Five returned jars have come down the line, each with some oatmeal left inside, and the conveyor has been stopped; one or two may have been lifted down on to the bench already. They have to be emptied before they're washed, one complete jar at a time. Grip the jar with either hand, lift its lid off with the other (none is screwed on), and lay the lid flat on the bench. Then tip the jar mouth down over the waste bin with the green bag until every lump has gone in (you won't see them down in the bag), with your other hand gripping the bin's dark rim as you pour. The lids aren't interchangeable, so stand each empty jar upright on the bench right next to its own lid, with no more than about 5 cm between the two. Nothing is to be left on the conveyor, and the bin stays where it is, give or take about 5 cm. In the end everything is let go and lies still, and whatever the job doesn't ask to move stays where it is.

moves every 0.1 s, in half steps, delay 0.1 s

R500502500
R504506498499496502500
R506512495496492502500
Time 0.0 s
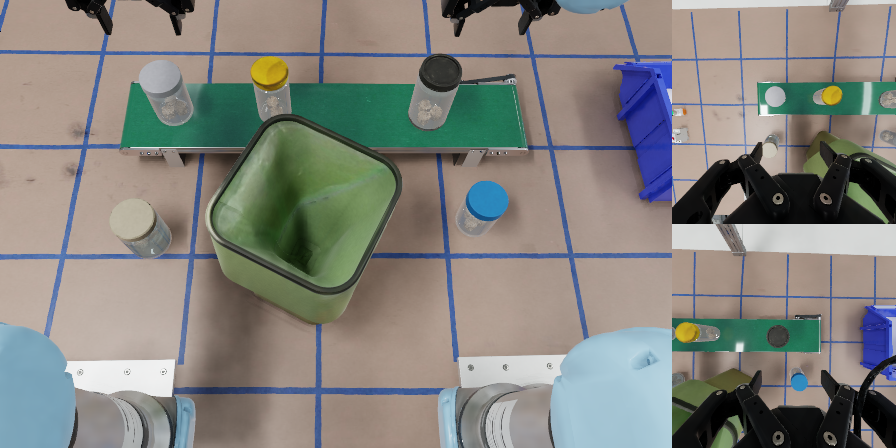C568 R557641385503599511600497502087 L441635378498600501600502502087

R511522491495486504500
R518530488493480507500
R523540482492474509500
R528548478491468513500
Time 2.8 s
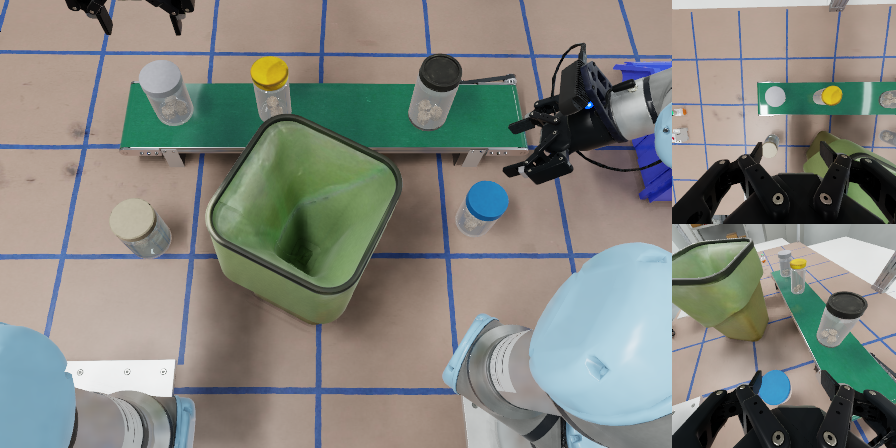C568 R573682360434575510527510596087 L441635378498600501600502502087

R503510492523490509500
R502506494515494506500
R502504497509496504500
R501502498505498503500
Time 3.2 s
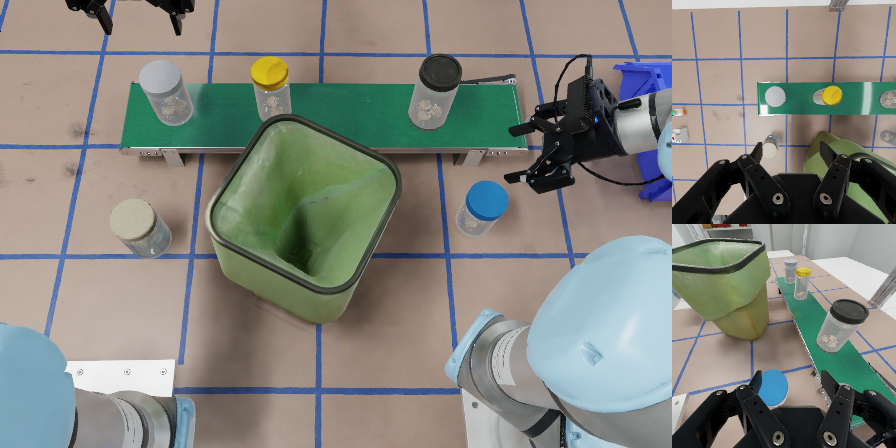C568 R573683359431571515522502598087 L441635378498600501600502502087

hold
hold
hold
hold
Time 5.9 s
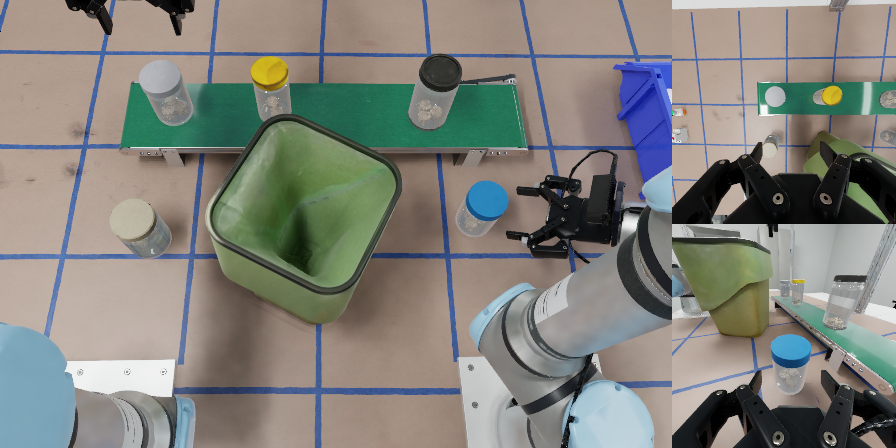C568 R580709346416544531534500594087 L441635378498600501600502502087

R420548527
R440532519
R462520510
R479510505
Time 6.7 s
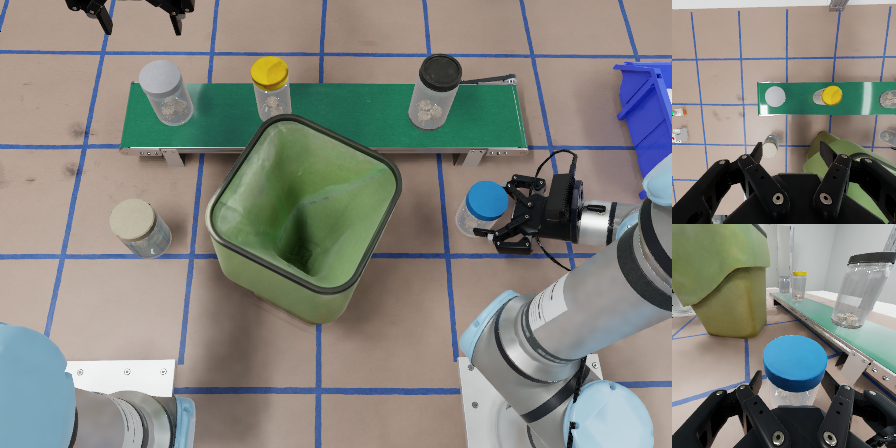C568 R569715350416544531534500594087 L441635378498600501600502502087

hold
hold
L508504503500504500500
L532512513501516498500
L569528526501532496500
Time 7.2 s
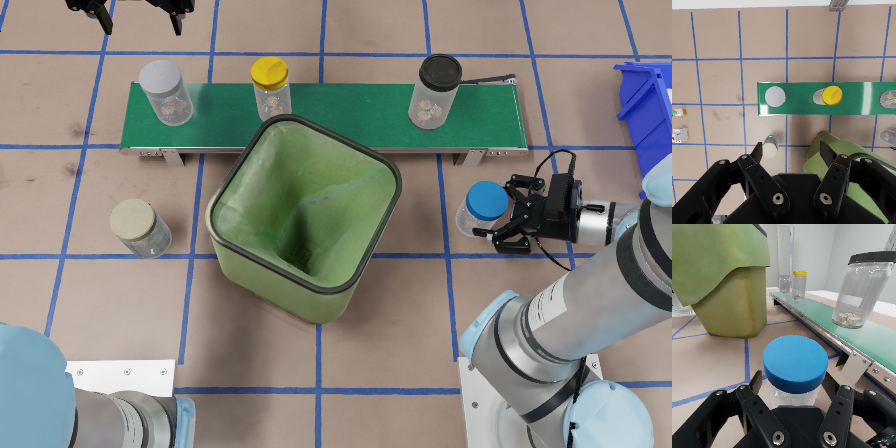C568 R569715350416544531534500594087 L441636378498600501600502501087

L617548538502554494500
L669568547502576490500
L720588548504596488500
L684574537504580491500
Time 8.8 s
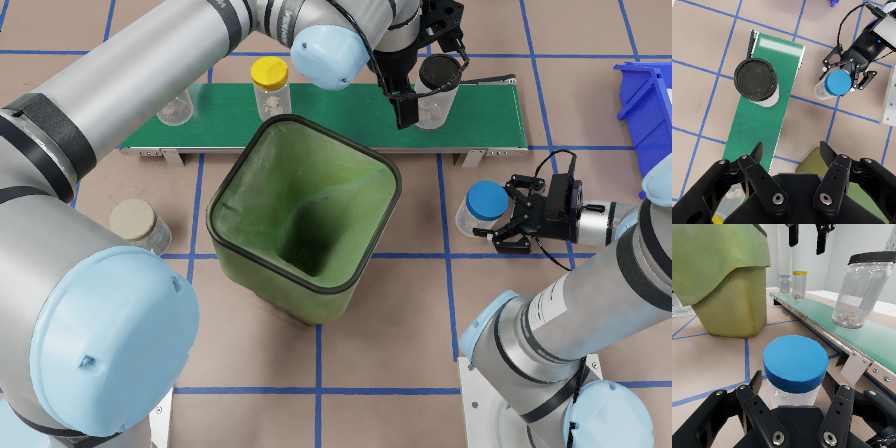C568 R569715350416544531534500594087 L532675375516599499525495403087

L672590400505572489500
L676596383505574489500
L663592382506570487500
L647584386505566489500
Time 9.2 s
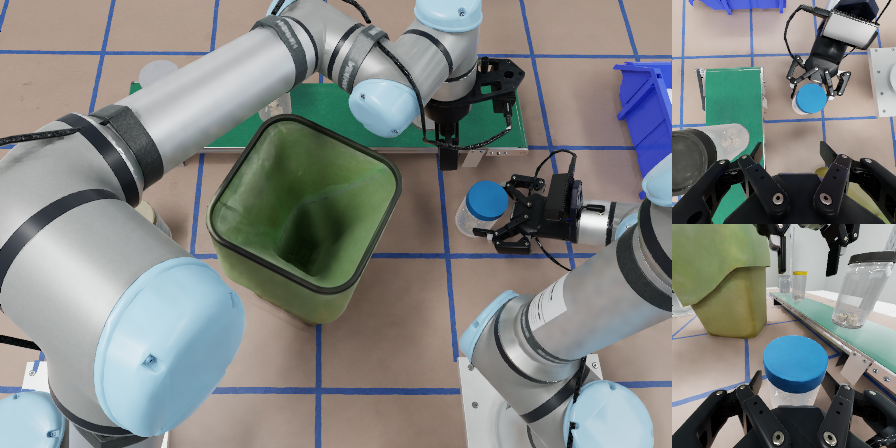C568 R569715350416544531534500594087 L555687363520598495493496400087

L618568404506554492500
L578546433505536493500
L547528460502522497500
L525514478501512498500
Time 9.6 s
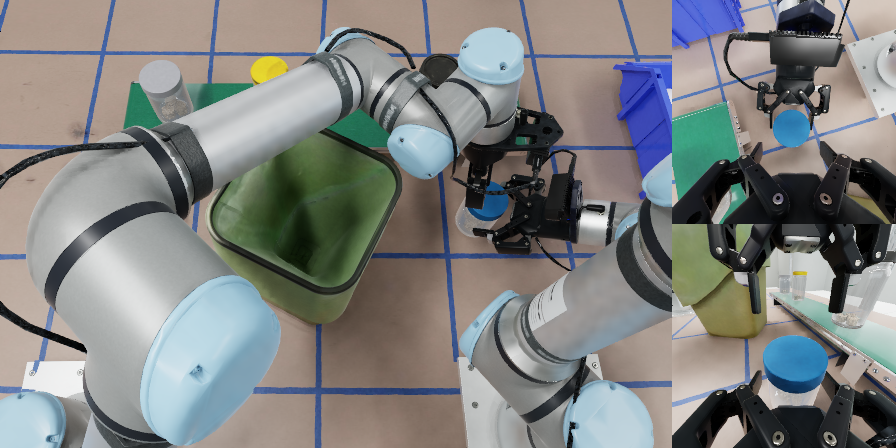C568 R569715350416544531534500594087 L569696351522597492470499405087

L512508489
L506504495
L504502498
hold
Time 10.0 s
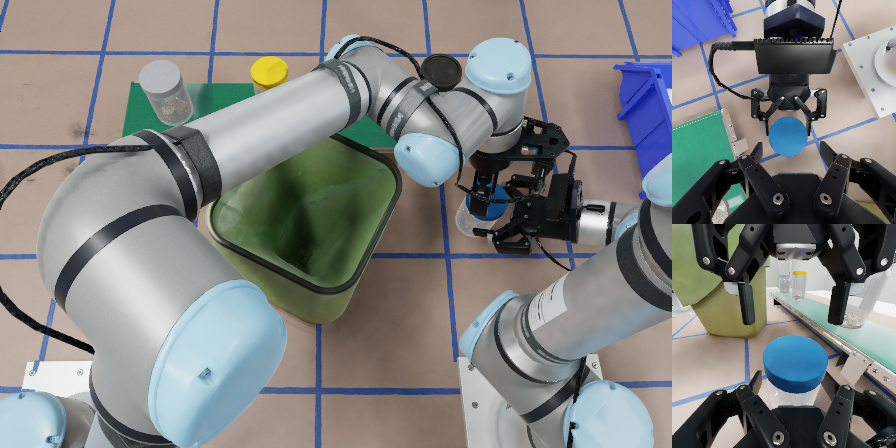C568 R569715350416544531534500594087 L571697349522597492466500406087

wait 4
L506520499
L517556497
L524576497
L519568496
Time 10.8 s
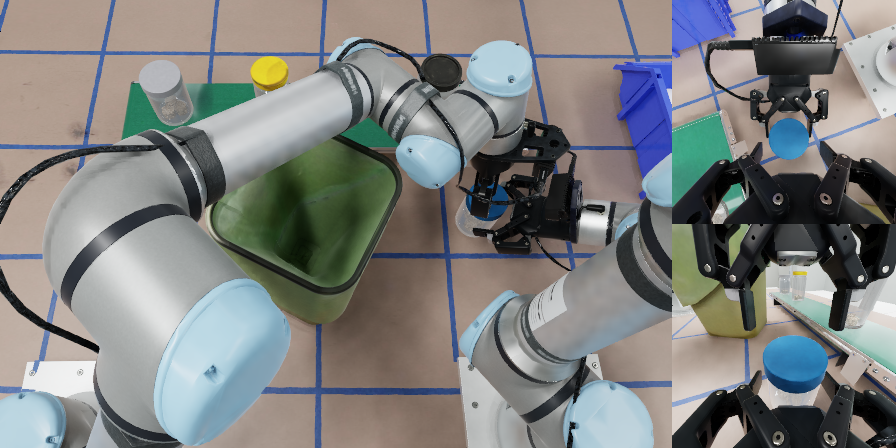C568 R569715350416544531534500594087 L573699349522597492466500406087

L512550496
L507530497
L502516497
L501510498
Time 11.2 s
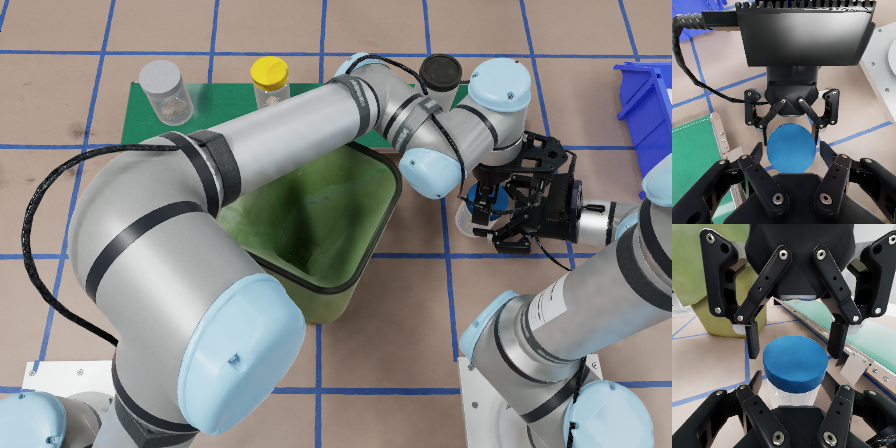C568 R569715350416544531534500594087 L575706349523597492466500406087

L498506499
hold
hold
hold
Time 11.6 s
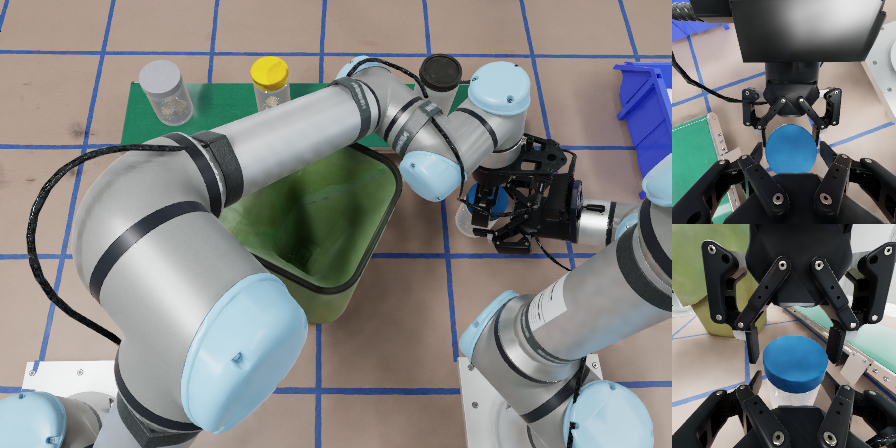C568 R569715350416544531534500594087 L575707348522597492466500406087

hold
L500496500
L500496500
L500496500
L502496501
L502496501
hold
R500500500500500500460 L502496501501500498460
R500500500500500500460 L502496501501500498460
R500500500500500500460 L502498501501500498460
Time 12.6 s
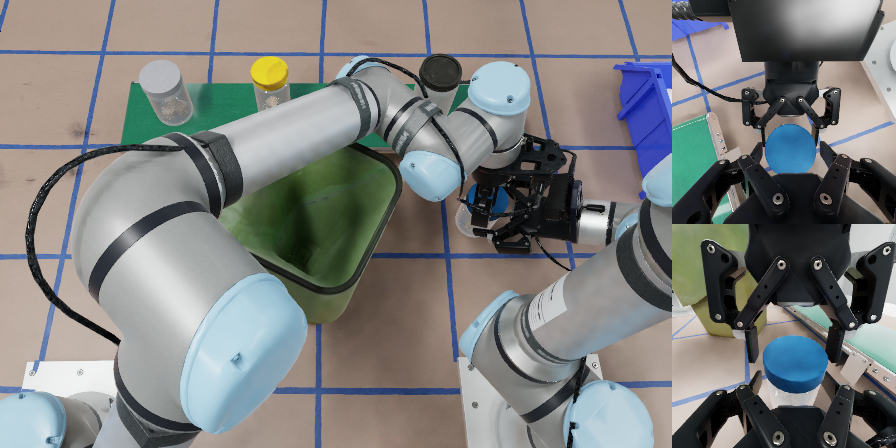C568 R569715350416544531534500594087 L575707348522597492466500406087

hold
R500500500500500500460 L498502499500500500460
R500500500500498500460 L498504499500500500460
R500500500500498500460 L498504499499500502460
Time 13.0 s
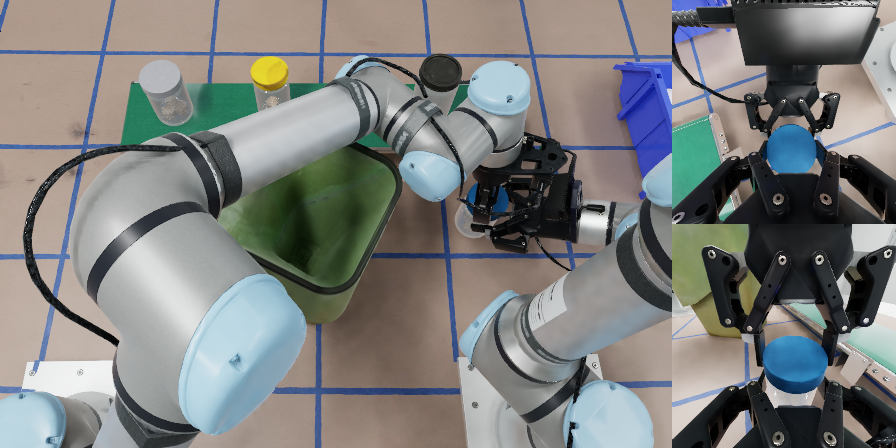C568 R569715350416544531534500594071 L575706348523597492466501406072

R500500500500500500460
hold
hold
hold
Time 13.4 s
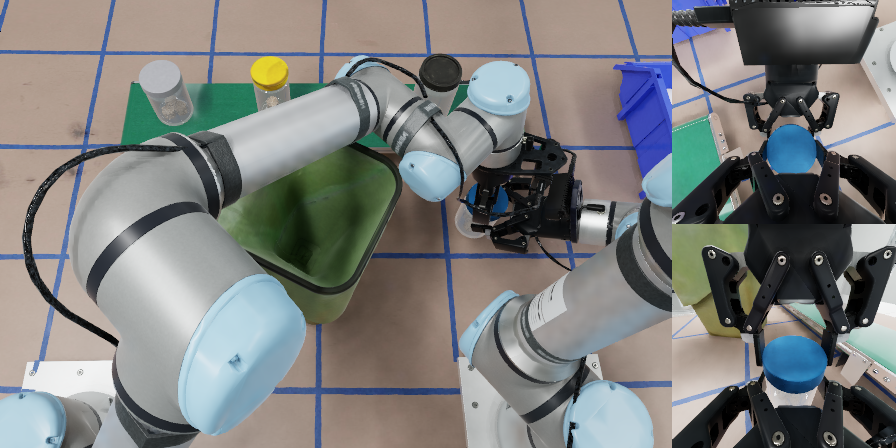C568 R569715350416545530534500594071 L575706348523597492466500406072

L500482500
L500442500
L498420499
L500424500
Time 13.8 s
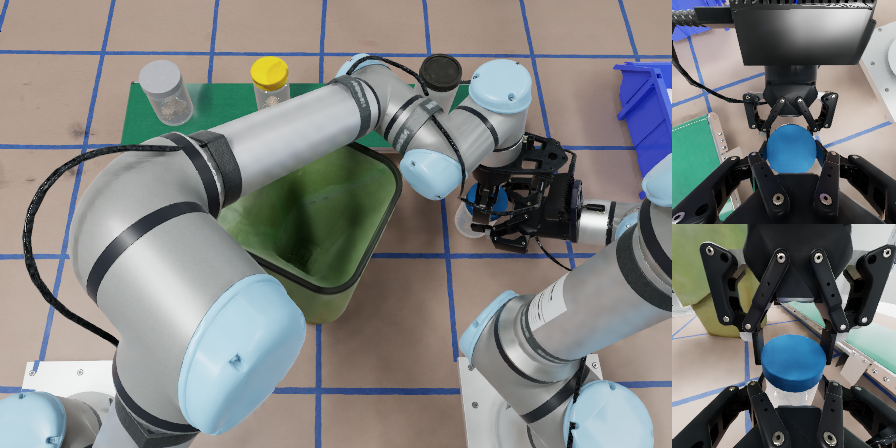C568 R569715350416544530534500594071 L574705348522597491466499406072

L500440500
L500462500
L502478501
L502486501
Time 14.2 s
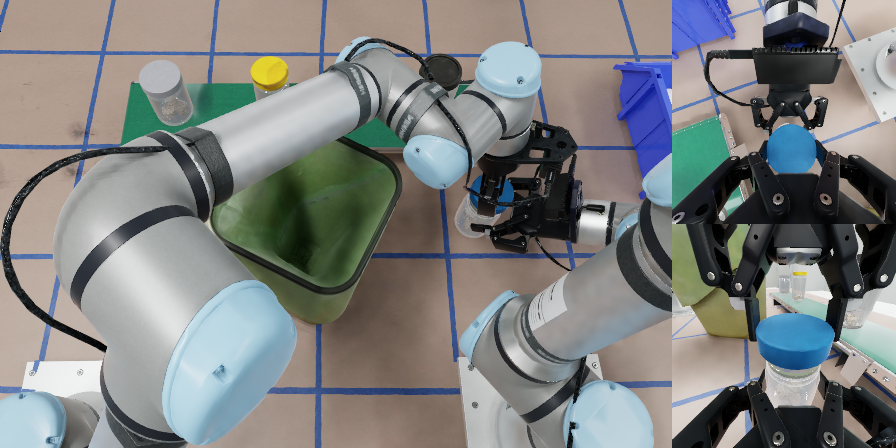C568 R569715350416544531534500594071 L574698348522597491466499406072

L502490501
L502494501
hold
hold
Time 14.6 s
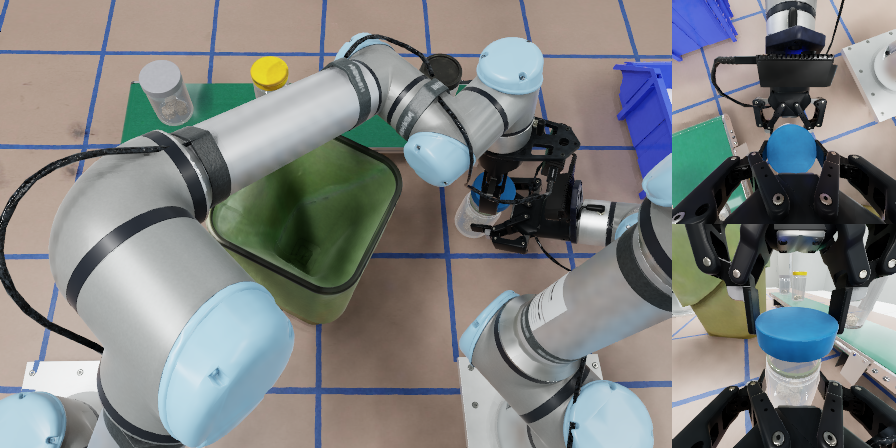C568 R569715350416544531534500594071 L574696348522597492466500406072

hold
L501504498
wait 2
L498504499
L498504499
L498504499
L496496509
L490478535500506500490
L477448572500514500490
L459412615498524499490
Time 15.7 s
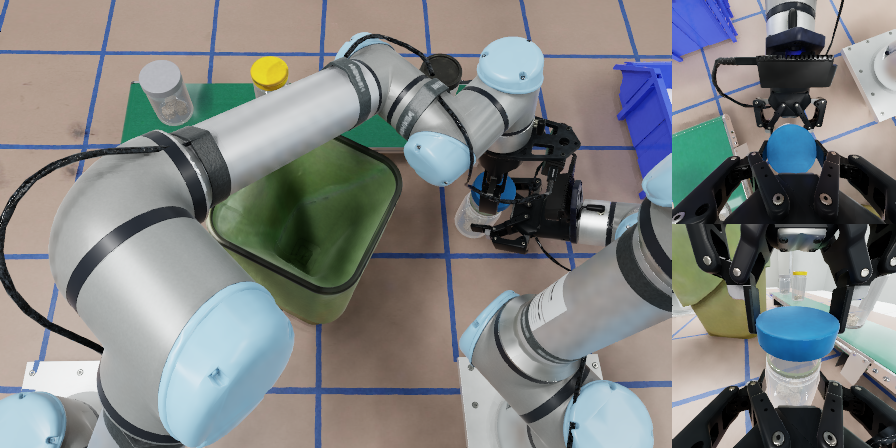C568 R569715350416544531534500594071 L574695349522597492466500406072

L438378649498532499490
L413350671497540498490
L426374638497532498490
L406362639497534498490
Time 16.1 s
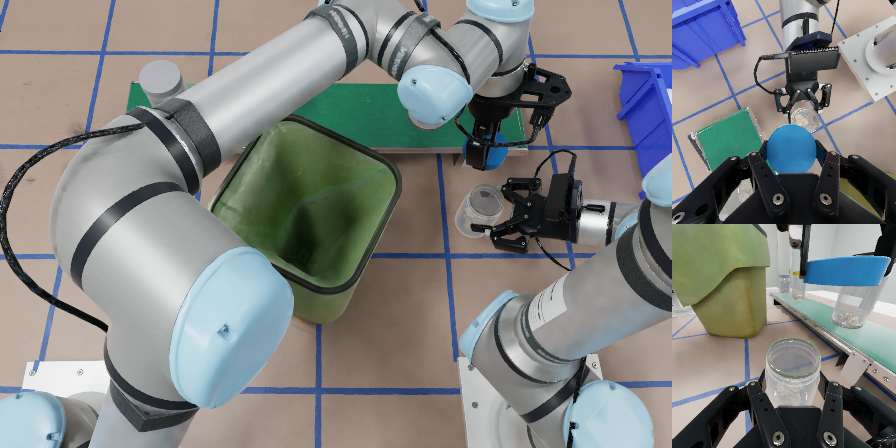C568 R569715350416544531534500594071 L568683365521597488455499411072

L392354632496536495490
L376344630497538493490
L367344617496538492490
L377362597497534493490
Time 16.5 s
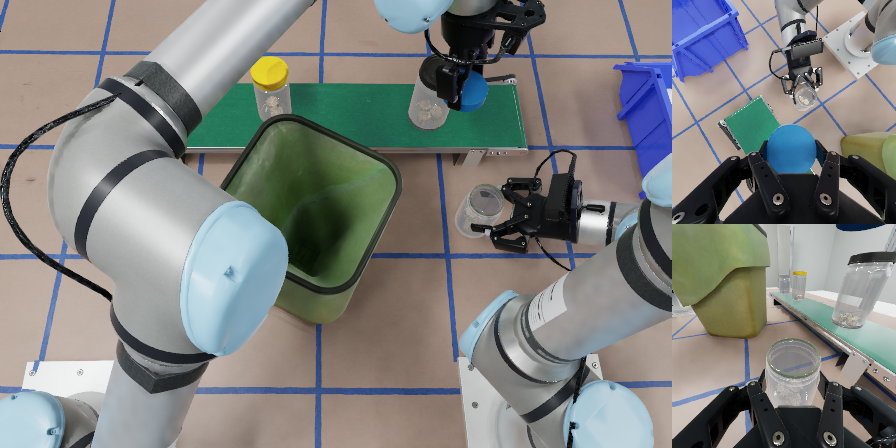C568 R569715350416544531534500594071 L556666381520597484442499419072

L402392568497526493490
L432428543499518494490
L460456523499510497490
L479476512
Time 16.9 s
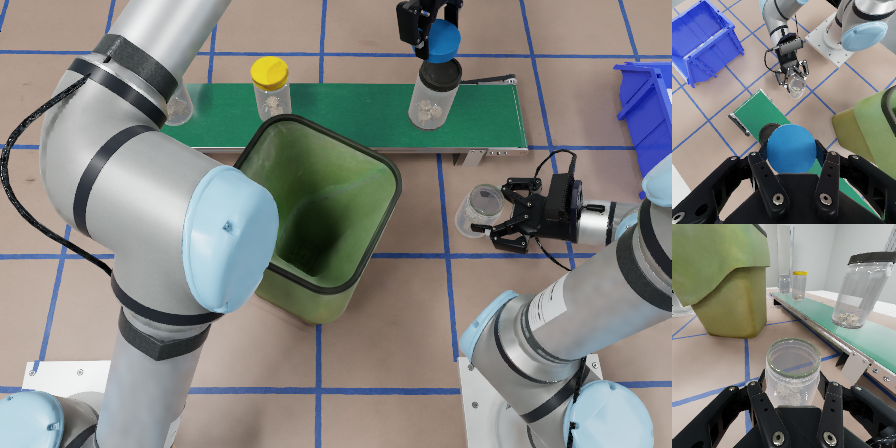C568 R569715350416544531534500594071 L544652391521596480433500426072

L490488508
L495494504
L496496502
hold
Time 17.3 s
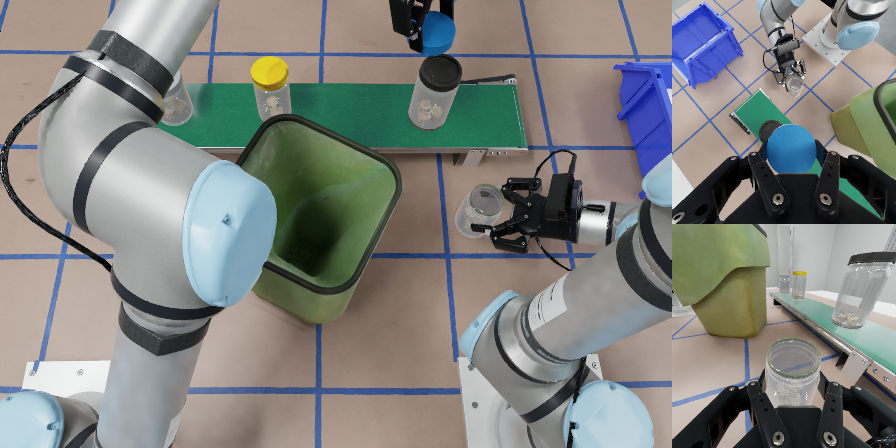C568 R569715350416544531534500594071 L542650392521596480431500427072

hold
L496510512500498500490
L486544541500490500490
L470594586502478501490
L445654632501466503490
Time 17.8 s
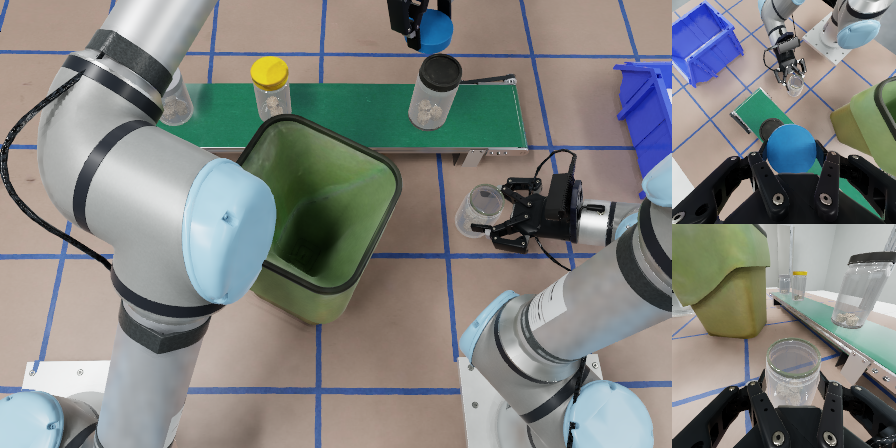C568 R569715350416544531534500594071 L541651394521596480432500426072

L416712670502454504490
L425682643502462504490
L403714654502454504490
L424660610501466503490
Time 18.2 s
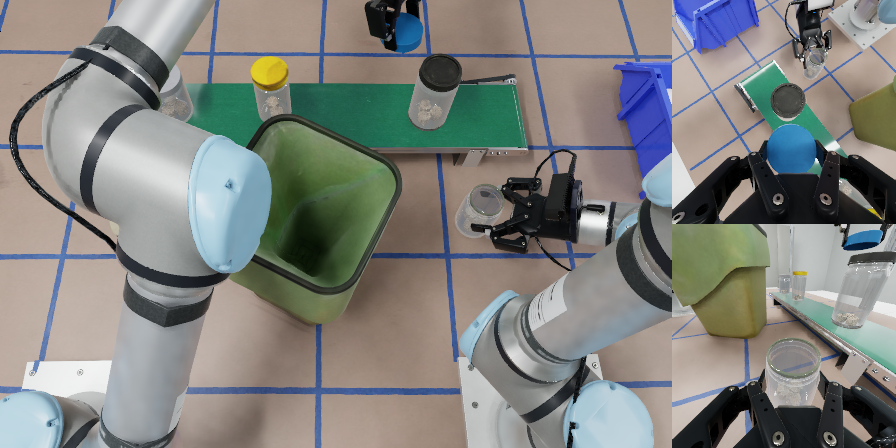C568 R569715350416544531534500594071 L533671411523596485444500417072

L400694623501458503490
L375722628501452503490
L395684602501462503490
L377700600502458504490
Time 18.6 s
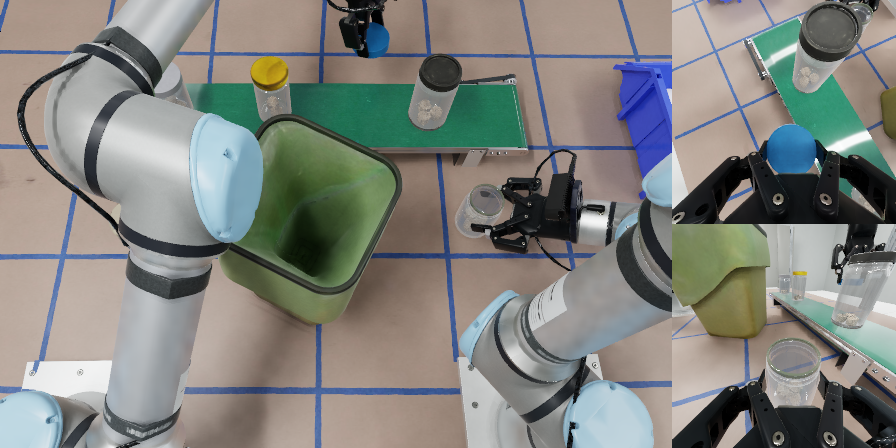C568 R569715350416544531534500594071 L522694426524596489459500409072

L374696588502458504490
L377686575501460503490
L395654556501466503490
L427608535499476502490
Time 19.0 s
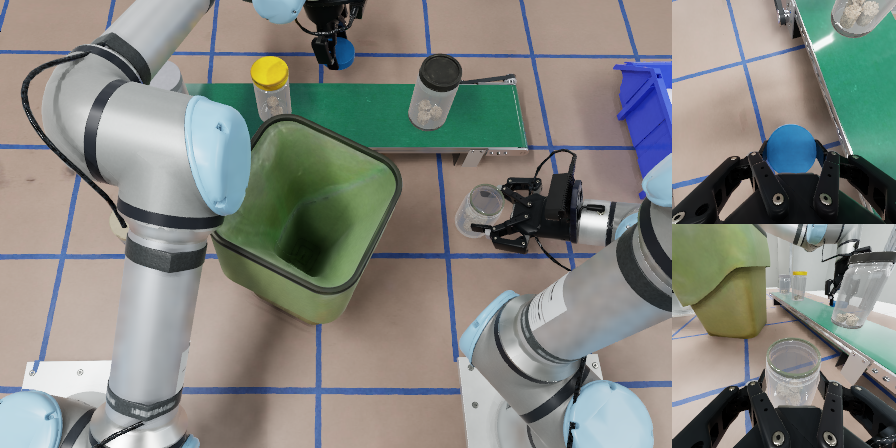C568 R569715350416544531534500594071 L507716438524597494475500403072

L456566518499486502490
L477536508499492502490
L489520502
L496512499
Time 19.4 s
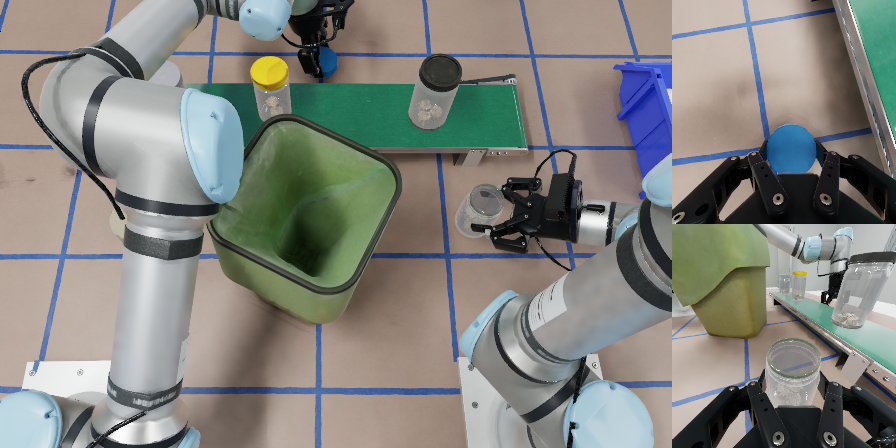C568 R569715350416544531534500594071 L500726441524597496483500401072

L498508499
L499506497
hold
hold
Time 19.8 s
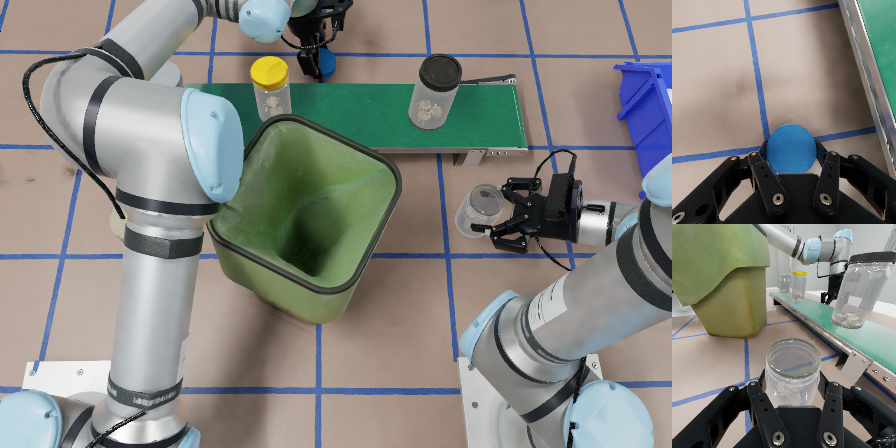C568 R569715350416544531534500594071 L500727441524597496484500401072

hold
hold
hold
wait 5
L502496501500500500516
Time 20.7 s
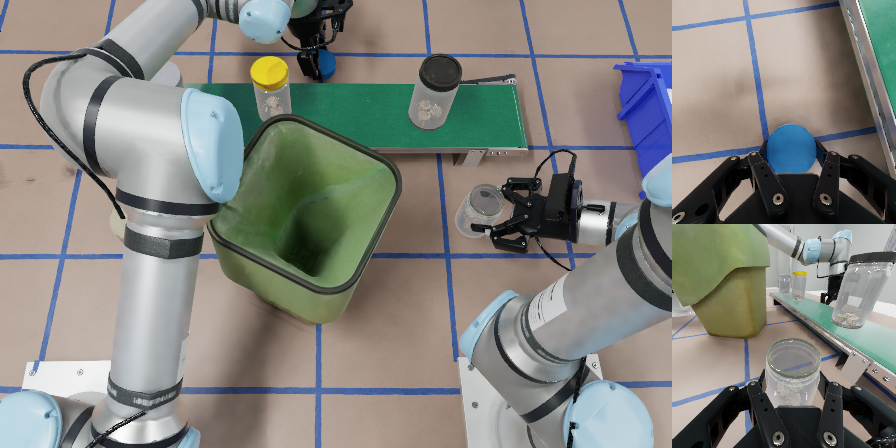C568 R569715350416544531534500594071 L500728441524597496484499401072

L501496503500500500516
L501494503501500498516
L501494503501500498516
L500484500500500500514
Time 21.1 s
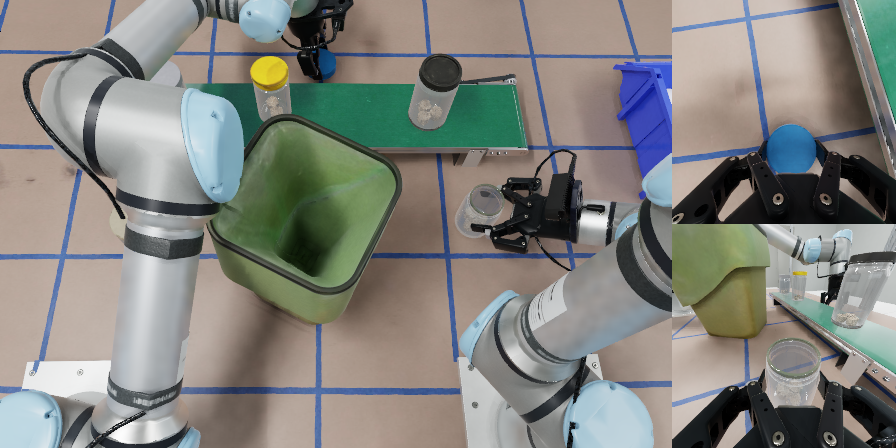C568 R569715350416544531534500594071 L500727441524597495484499401081

L499472502
L497462501
L499458502
L499468502
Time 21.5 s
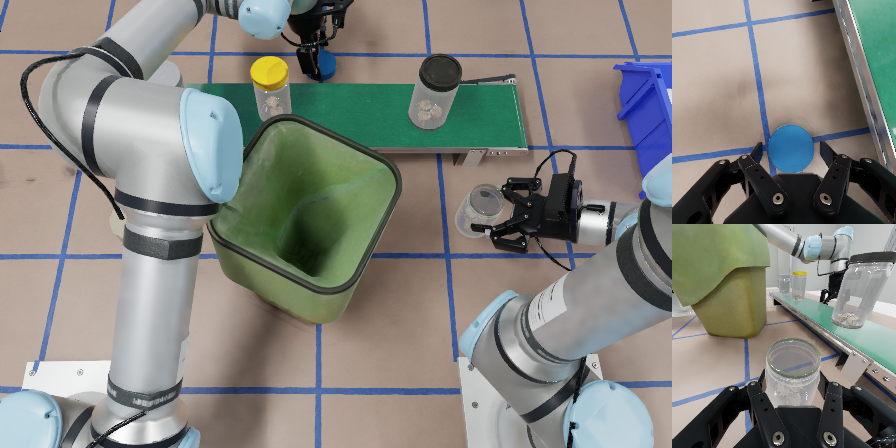C568 R569715350416544531534500594071 L500725441524597495483499401087

L499478502
L500488500
L500494500
hold
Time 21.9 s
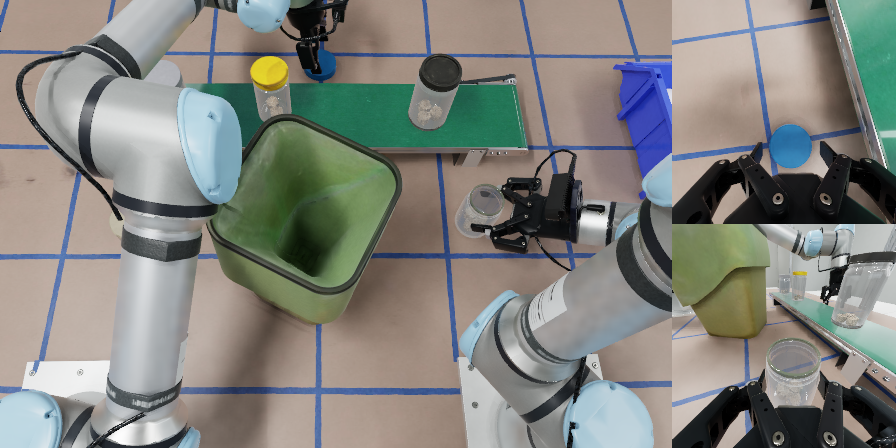C568 R569715350416544531534500594071 L500722441524597495483499401087

hold
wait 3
L499488494
L496452478499502494500
L494398449497504491500
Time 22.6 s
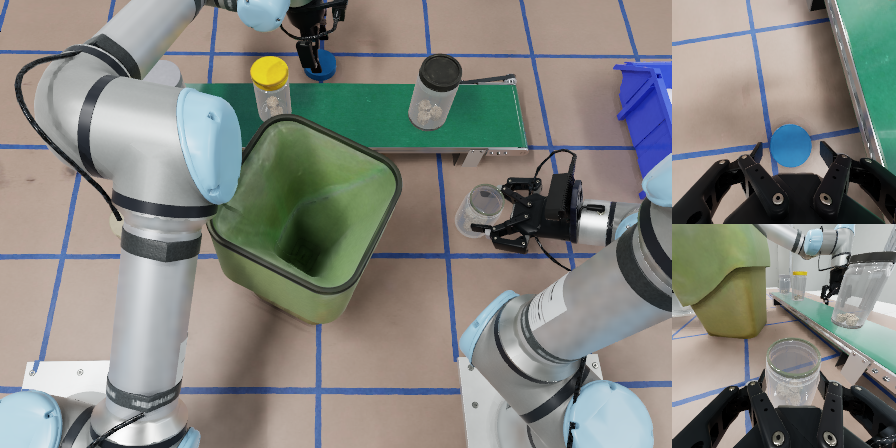C568 R569715350416544531534500594071 L500721441524597496484500401087

L489338414496504485500
L485282375495506479500
L486316390495504482500
L485292360495506479500
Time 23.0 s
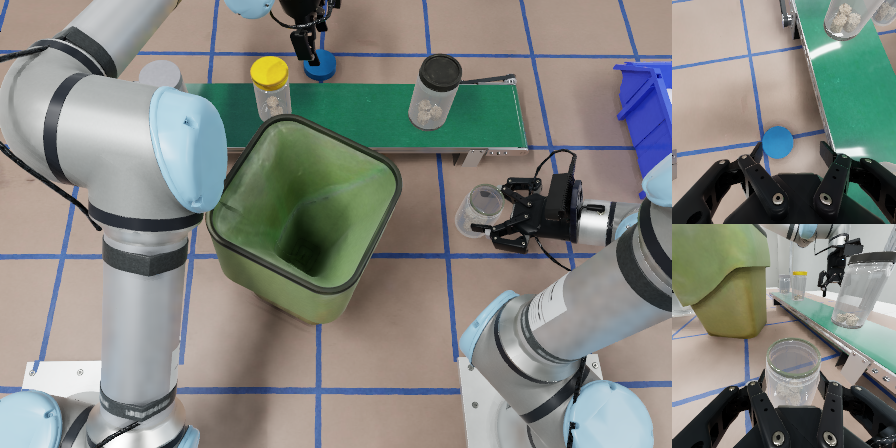C568 R569715350416544531534500594071 L499704432529596494482499402087

L481278331494506477500
L484322358495504479500
L483306328494506477500
L481308307494506477500
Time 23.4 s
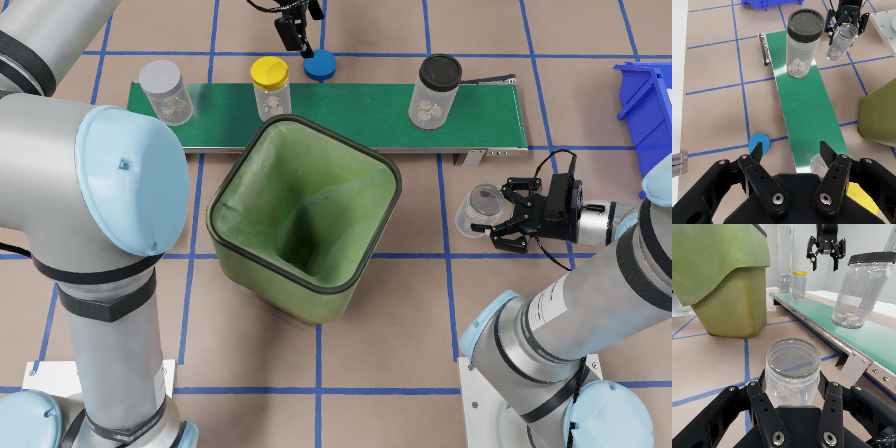C568 R569715350416544531534500594071 L498679415537593492480499402087

L486350342496504481500
L484352326496504481500
L486366327496504481500
L488382336496504481500
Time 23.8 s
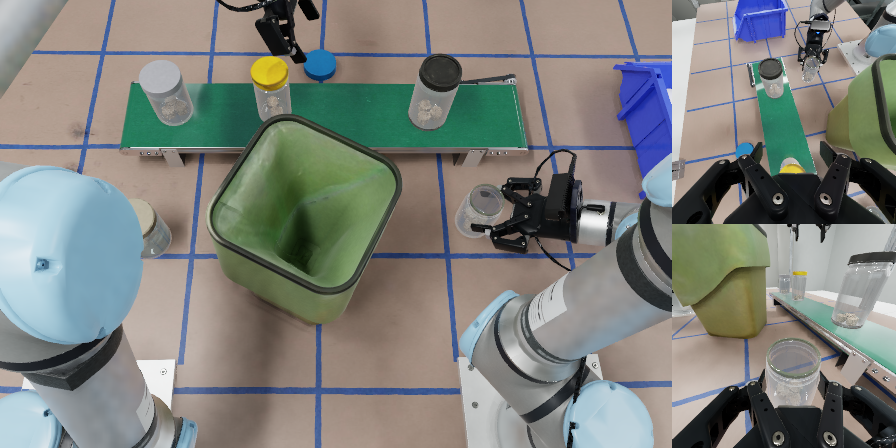C568 R569715350416544531534500594071 L496659395544589489478499403087

L490408364497502483500
L493440405498502489500
L495466443497500493500
L499484470
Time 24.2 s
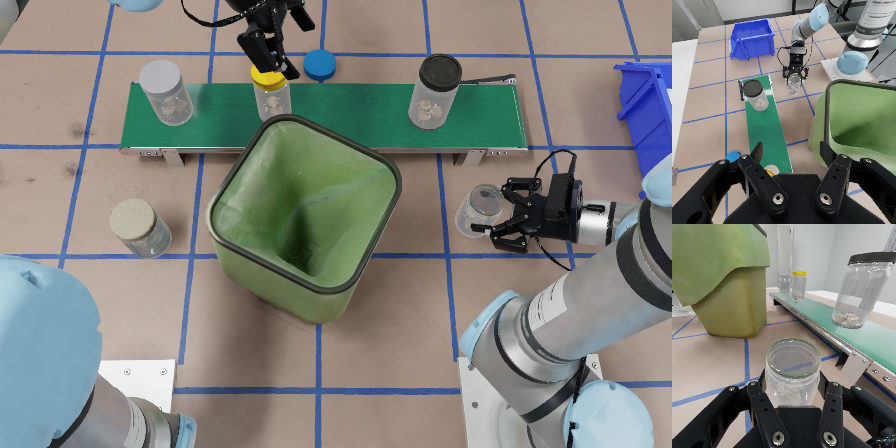C568 R569715350416544531534500594071 L495647378550586488476500403087

L499492484
L500498493
hold
hold
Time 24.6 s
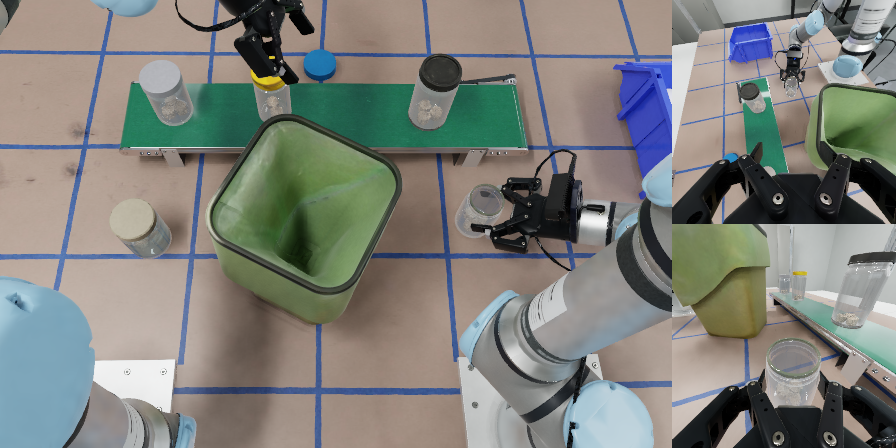C568 R569715350416544531534500594071 L495645375551585487476500403087

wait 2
L502522480499508497500
L511568428495526489500
L517612373494544481500
L520620358493548478500
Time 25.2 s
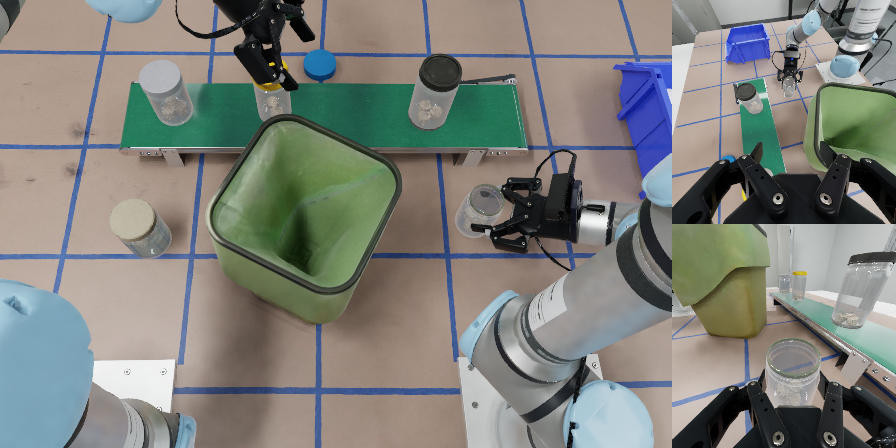C568 R569715350416544531534500594071 L495648372552584485473499404087

L518596383495538482500
L511564420497526486500
L508534454498514492500
L503516478501508496500
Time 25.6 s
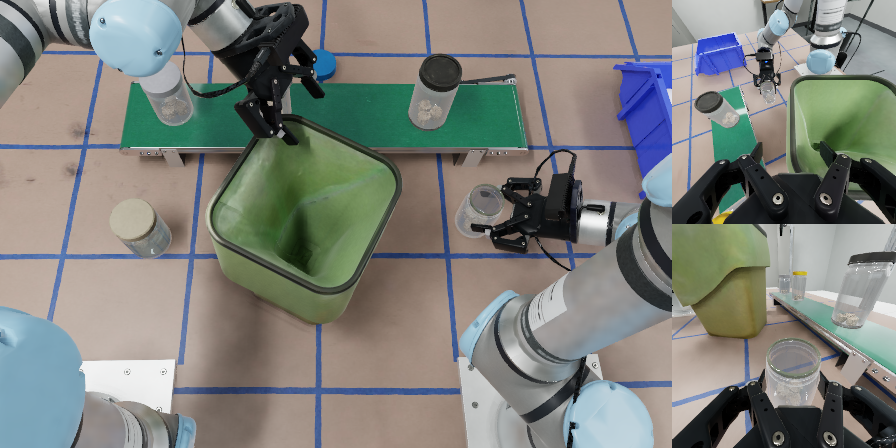C568 R569715350416544531534500594071 L497660358555580474458499409087

L502508490
L501502496
L501500498
hold
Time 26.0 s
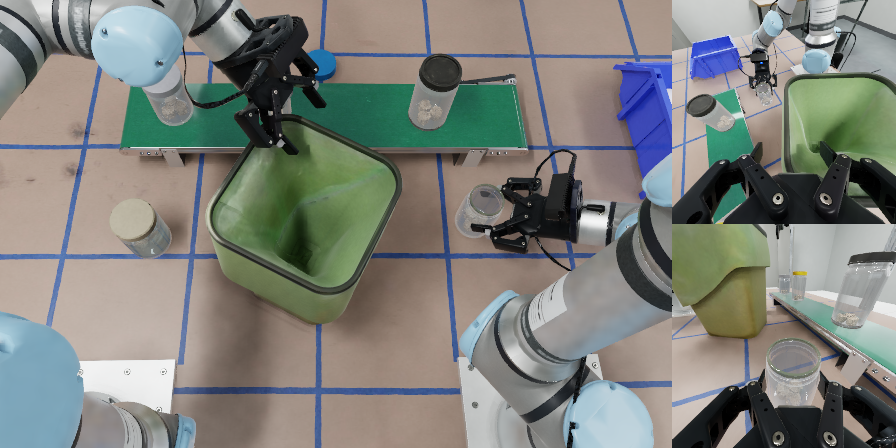C568 R569715350416544531534500594071 L497662356555579472455500410087

hold
hold
L501500503500498500460
L501498503500498500460
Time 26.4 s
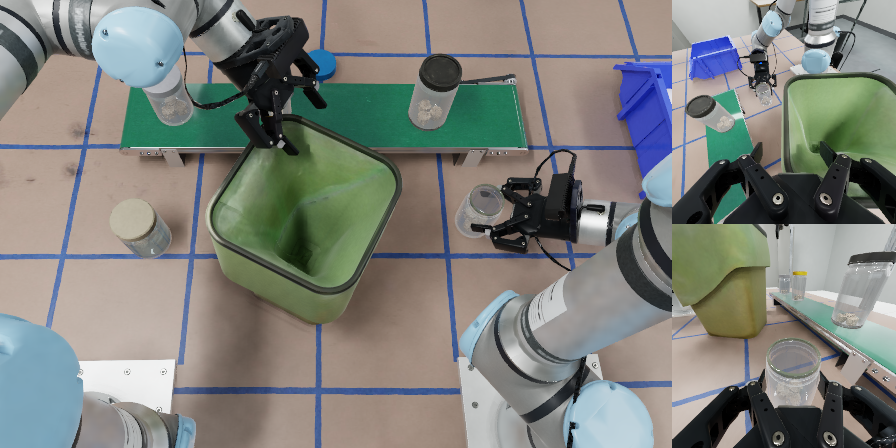C568 R569715350416544531534500594071 L497662356555579472455500411087

L499498502500498500460
L500500500
L500500500500500500460
L500500500500500500460
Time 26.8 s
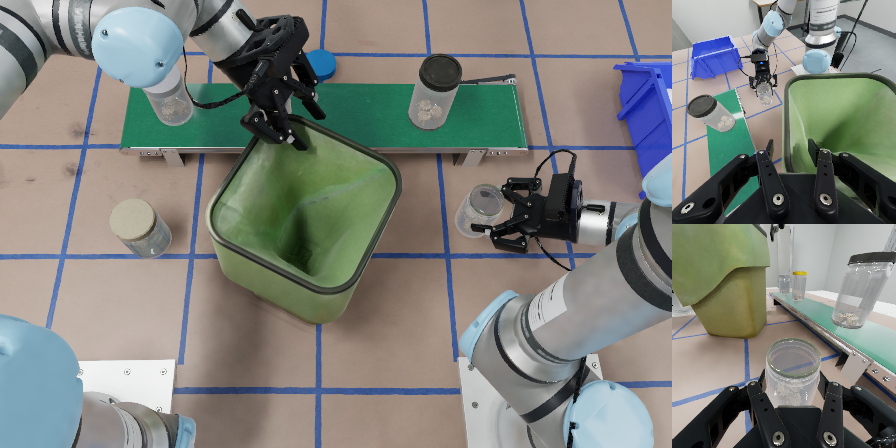C568 R569715350416544531534500594071 L497661356555579473456500410052

L500502500500500500460
L500502500500500500460
L500502500500500500466
L500502500500500500481
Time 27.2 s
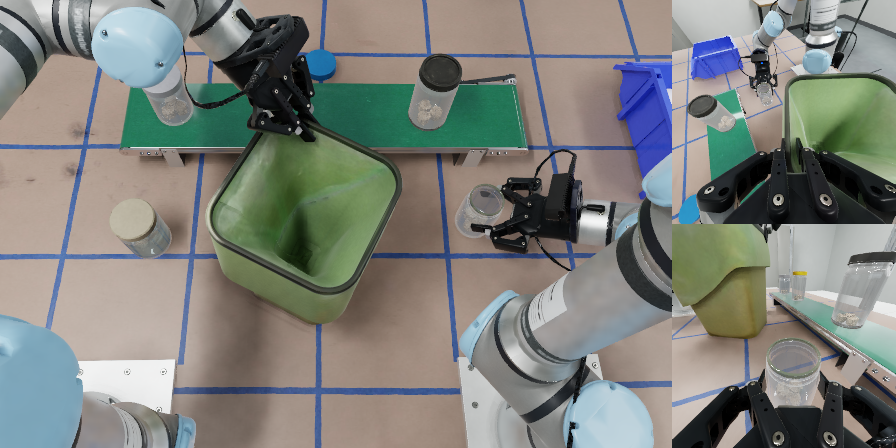C568 R569715350416544531534500594071 L497661356555579473456500410014

R499496502499496497490 L500500500500500500492
R497482505498490496490 L498500499500500500492
R490460510498480492490 L498500499500500500492
R480430518498468489490
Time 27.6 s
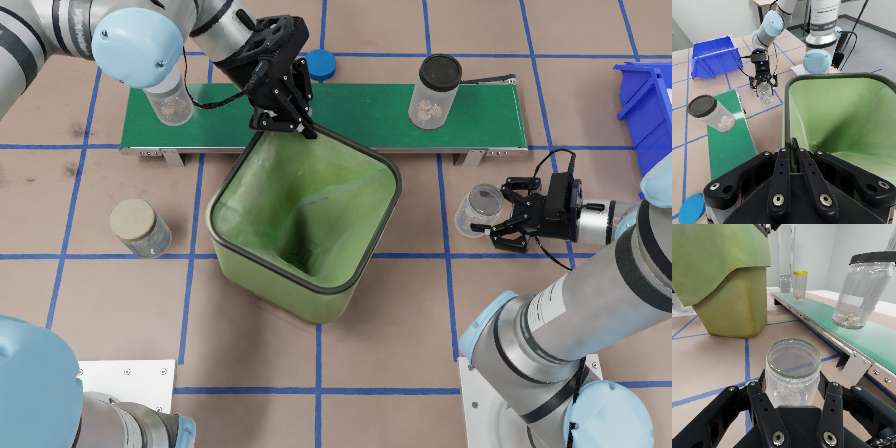C568 R569715350416545529533500594071 L497661356555579473456500410008

R466394520499456484490
R447356520499446480490
R425318509499438477490
R402282493499434473490
